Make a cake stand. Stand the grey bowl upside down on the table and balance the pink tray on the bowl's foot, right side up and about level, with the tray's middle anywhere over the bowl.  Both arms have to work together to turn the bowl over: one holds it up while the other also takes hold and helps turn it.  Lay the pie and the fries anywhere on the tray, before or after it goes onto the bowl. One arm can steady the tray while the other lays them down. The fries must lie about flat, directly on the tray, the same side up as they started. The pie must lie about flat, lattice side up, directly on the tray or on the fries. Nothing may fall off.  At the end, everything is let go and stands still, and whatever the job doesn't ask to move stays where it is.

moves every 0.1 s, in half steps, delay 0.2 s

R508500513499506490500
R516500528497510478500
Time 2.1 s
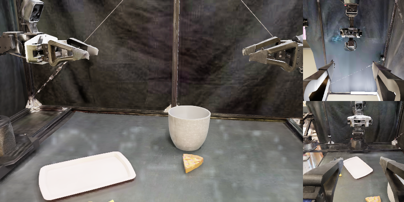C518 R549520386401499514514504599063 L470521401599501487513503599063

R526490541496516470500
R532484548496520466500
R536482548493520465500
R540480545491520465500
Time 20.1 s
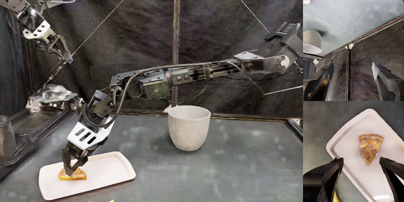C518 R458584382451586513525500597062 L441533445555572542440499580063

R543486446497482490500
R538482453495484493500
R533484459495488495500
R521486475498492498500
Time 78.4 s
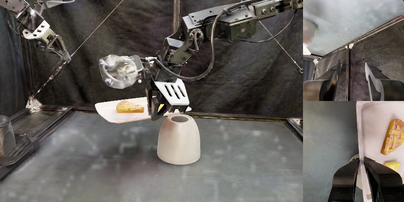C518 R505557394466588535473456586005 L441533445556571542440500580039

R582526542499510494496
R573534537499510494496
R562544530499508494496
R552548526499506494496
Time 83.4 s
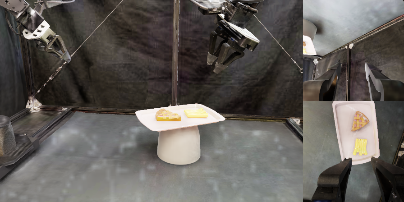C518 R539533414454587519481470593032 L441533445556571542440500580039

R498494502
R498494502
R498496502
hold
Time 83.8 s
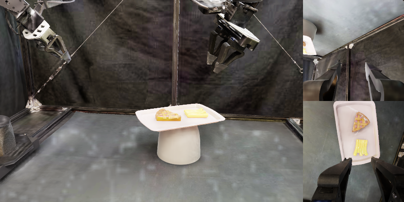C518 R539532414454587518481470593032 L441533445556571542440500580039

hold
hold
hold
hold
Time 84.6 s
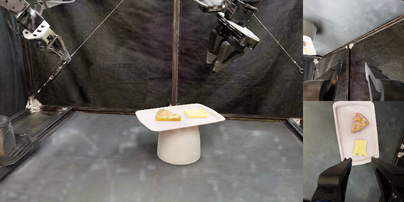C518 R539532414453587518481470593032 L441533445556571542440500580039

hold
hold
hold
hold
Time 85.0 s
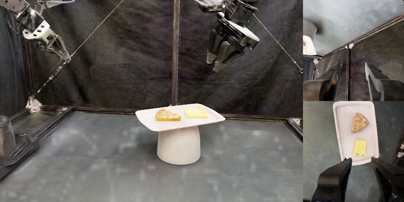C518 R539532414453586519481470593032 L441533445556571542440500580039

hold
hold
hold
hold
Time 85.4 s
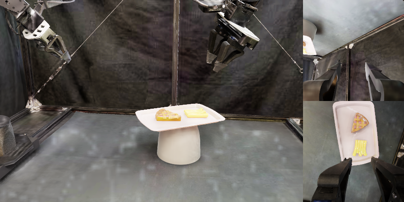C518 R538532414453586519481470593032 L441533445556571542440500580039

done
